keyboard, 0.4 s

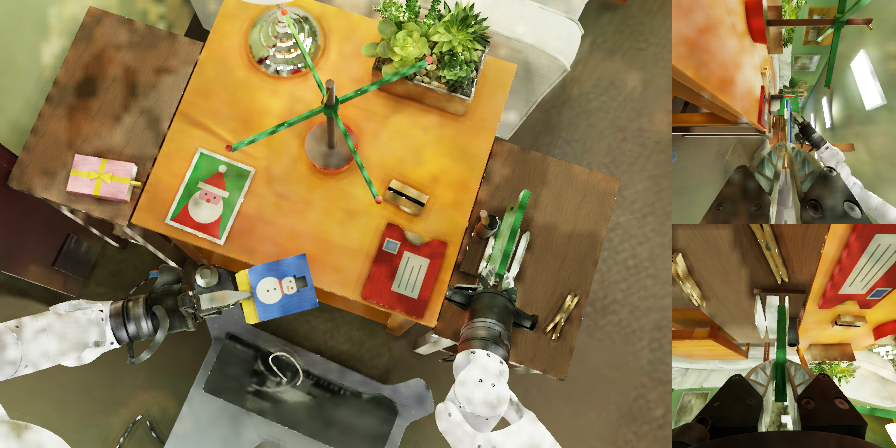R 271 1190 193, 28 60 75, -94 -1 35, 12. L -160 1242 150, 98 0 21, 0 -100 1, 2. Camera 1336, 0 98 22, 100 0 0

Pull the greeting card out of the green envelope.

R> f18 x12 L> x2
